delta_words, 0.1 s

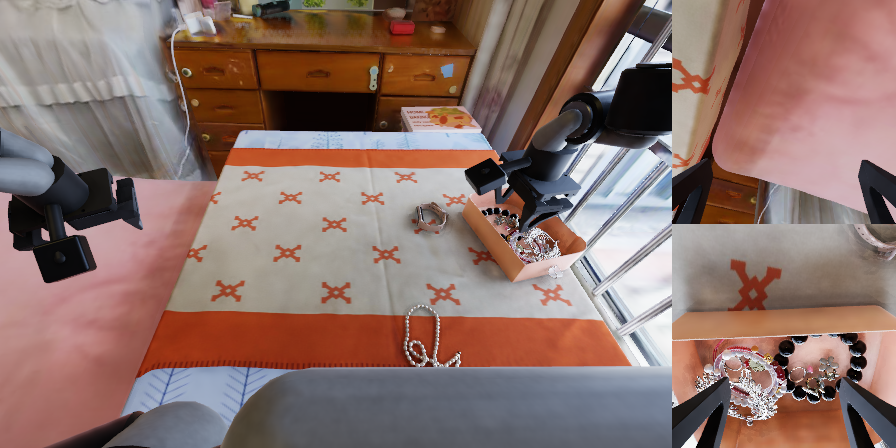R 303 358 367, 1 100 1, -19 -1 98, 67. L -340 332 295, -10 97 23, -90 1 -44, 89. Base. Camera 438, 0 73 69, 100 0 0

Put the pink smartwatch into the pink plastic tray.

R left 27 away 8 cw 1 close 10 L tipaway 0
